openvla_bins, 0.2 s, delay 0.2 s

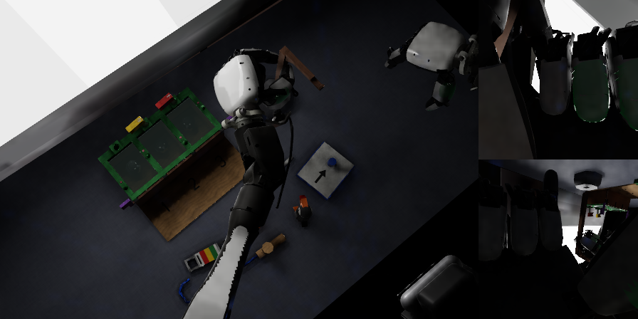R 354 -159 1196, -44 54 72, 64 75 -18, 95, tips 25 134 70, 27 12 78, 19 75 5, 35 73 -7, 50 72 -24. L 78 -177 1077, 70 -70 17, -72 -68 16, 13, tips 39 -97 64, 37 -58 67, 19 -76 8, 34 -74 -5, 46 -74 -24. Camera 1218, 0 -22 -97

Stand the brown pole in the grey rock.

128 128 128 128 128 128 255 128 128 128 128 128 128 128 128 128 128 128 128 128 128 128 127 129 131 127 128 130 0 128 128 128 128 128 128 128 128 128 128 128 128 128 128 128
